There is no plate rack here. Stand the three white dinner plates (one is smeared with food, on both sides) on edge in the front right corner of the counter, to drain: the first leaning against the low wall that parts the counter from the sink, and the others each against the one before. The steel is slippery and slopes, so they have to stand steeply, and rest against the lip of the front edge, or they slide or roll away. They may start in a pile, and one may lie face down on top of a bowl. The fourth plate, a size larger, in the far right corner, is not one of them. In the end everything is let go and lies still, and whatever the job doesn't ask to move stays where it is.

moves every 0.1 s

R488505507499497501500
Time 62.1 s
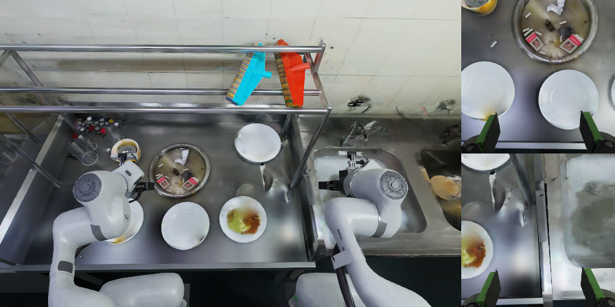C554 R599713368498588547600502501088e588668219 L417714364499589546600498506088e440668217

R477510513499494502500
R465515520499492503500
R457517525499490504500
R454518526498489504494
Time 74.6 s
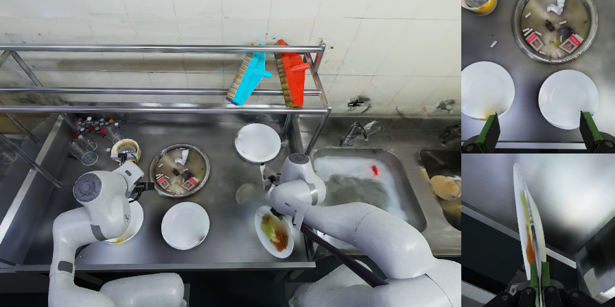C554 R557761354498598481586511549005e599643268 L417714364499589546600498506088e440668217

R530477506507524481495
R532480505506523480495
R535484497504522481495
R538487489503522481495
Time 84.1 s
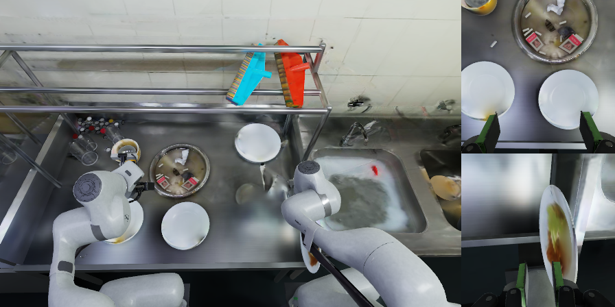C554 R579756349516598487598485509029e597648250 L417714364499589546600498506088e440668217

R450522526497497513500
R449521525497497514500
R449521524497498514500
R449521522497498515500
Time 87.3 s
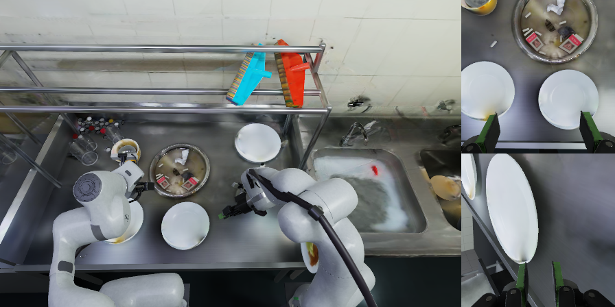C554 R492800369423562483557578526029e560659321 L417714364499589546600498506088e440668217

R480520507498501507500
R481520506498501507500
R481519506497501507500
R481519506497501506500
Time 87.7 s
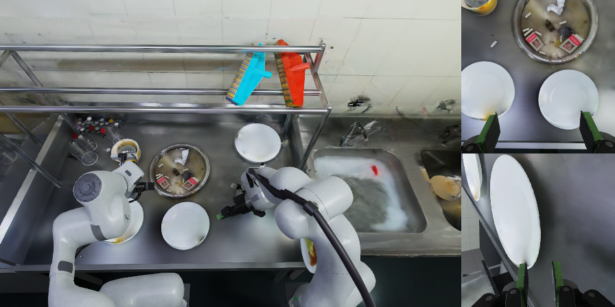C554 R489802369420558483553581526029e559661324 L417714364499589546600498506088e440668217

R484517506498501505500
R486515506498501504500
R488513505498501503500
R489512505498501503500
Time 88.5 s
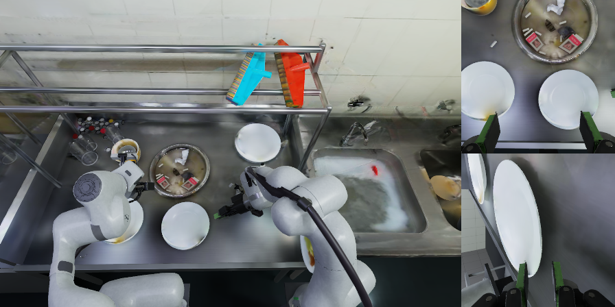C554 R486804371418555483550583525029e557664327 L417714364499589546600498506088e440668217

R498509501
R499504500
hold
R500496499
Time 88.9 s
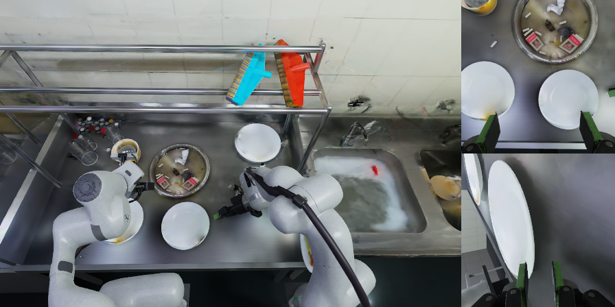C554 R485807371418554482550583524029e556667329 L417714364499589546600498506088e440668217

R501495499
R501495498
R501495498
R501495498
R501496498
R501496498
R502498497
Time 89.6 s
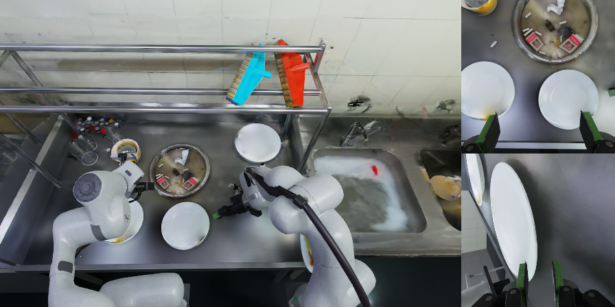C554 R485806372418554483550583524029e556666329 L417714364499589546600498506088e440668217

R502499497
R503500496
R502500497
hold
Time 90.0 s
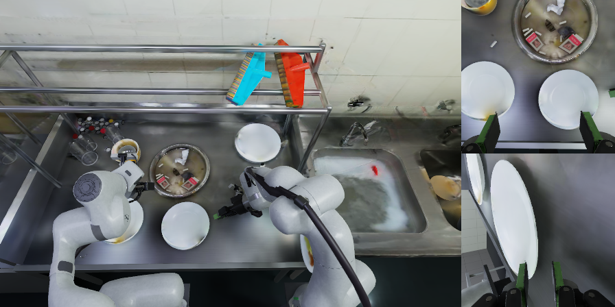C554 R485806371418554482550583524029e556666329 L417714364499589546600498506088e440668217

hold
hold
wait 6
R489510503
R479517505
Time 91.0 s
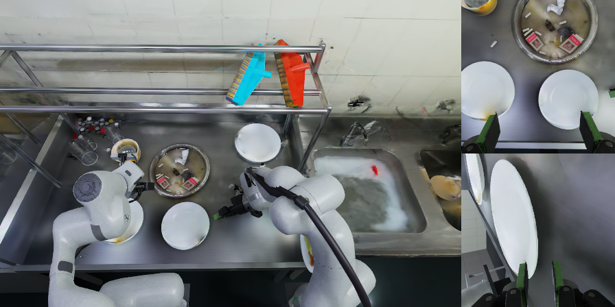C554 R485805371418554483550583524029e556666328 L417714364499589546600498506088e440668217

R478518506
R473522505
R473524503
R475524503
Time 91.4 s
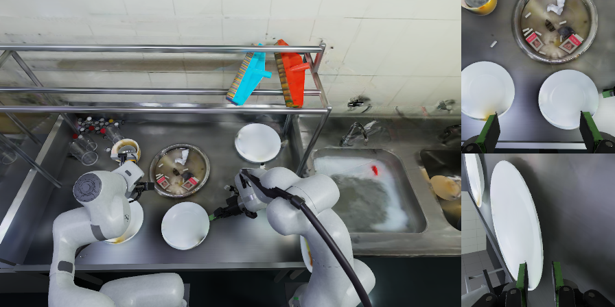C554 R479808370418554483550583524029e554668329 L417714364499589546600498506088e440668217

R476521502
R479517503
R481514503
R484512504
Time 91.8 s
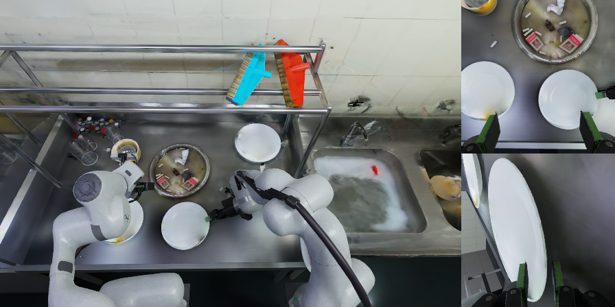C554 R474810369418555483550583524029e551670330 L417714364499589546600498506088e440668217

R485511504
R486510503
R485510503
R486511503
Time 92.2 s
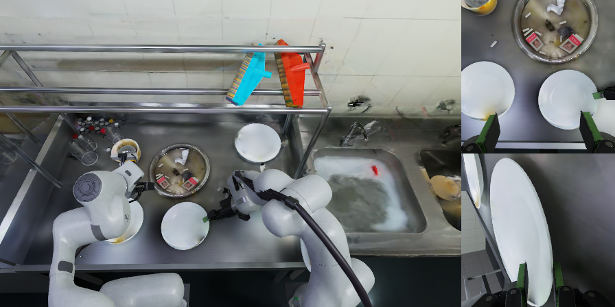C554 R472809368418555483550583525029e551670329 L417714364499589546600498506088e440668217

R488511503
R489511504
R491510505
R492510505
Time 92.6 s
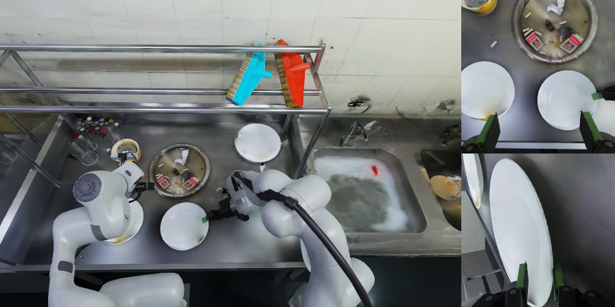C554 R471809368418555483550583525029e550670329 L417714364499589546600498506088e440668217

R492510505
R492510505
R493510504
R495508503
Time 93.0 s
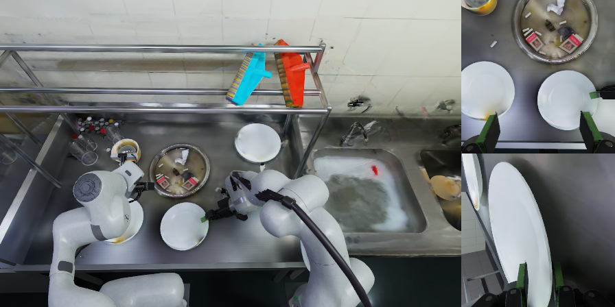C554 R469811369418555483550583524029e549672330 L417714364499589546600498506088e440668217

R498506502
R501503501
R502503499
R503503499
R503503499
R503503499
R503503499
R503503499
R503503499
R503503499
R503503499
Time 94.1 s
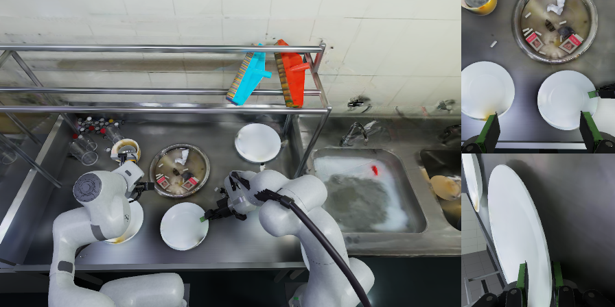C554 R468811369418554483550583524029e549673331 L417714364499589546600498506088e440668217

R503502499499500500490
R504502499499500500490
R504502499500500500471
R502498500500500500481
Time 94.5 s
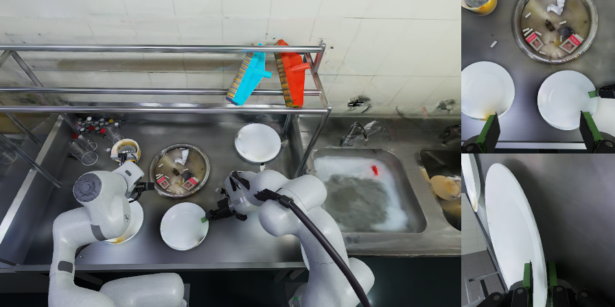C554 R469813369418554482550583523015e548673331 L417714364499589546600498506088e440668217

R502491500500500500482
R501488500500499500490
R502479500500499500490
R502470501500499500490
R502456500
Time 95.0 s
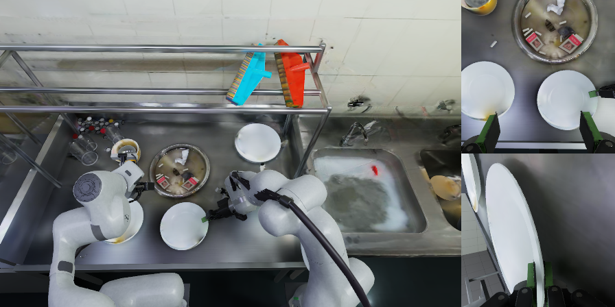C554 R468812369418554482550583523011e549672330 L417714364499589546600498506088e440668217

R503444500
R505435498
R509432495501500498492
R520436490501500493494
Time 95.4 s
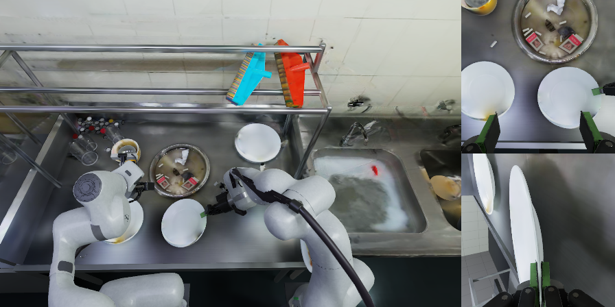C554 R468800372419555483552583522006e552666325 L417714364499589546600498506088e440668217

R528438485501500489495
R532439481501499486495
R535438479501500484495
R537439478502500483495
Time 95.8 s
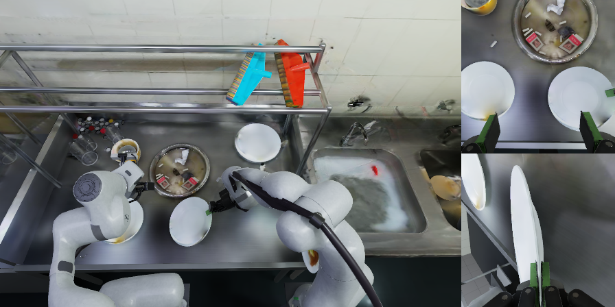C554 R475792371427566484563574522006e558657317 L417714364499589546600498506088e440668217

R538440477502500483495
R539442477502500483495
R540444478501501483495
R542447479501501483495
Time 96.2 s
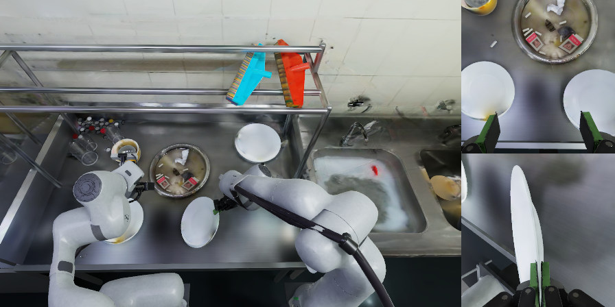C554 R487779367444582484579558522006e567648303 L417714364499589546600498506088e440668217

R543449480502502483495
R544451480502502482495
R545453479502502482495
R546455478501501482495
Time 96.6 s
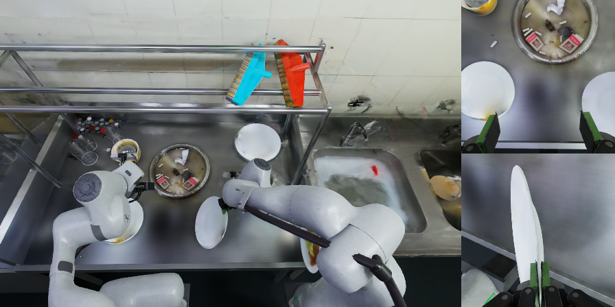C554 R496771364460591486588542521006e575644294 L417714364499589546600498506088e440668217

R549457479500501482495
R552460480500502482495
R554463481501502482495
R555467482501502482495
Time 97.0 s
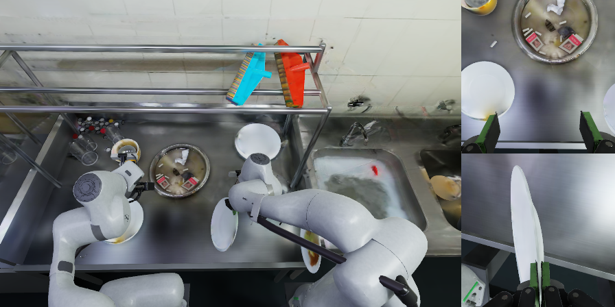C554 R510762360480597485595523519006e583642285 L417714364499589546600498506088e440668217

R556470481501502481495
R557473482501502481495
R558475482502503482495
R558478483502503483495
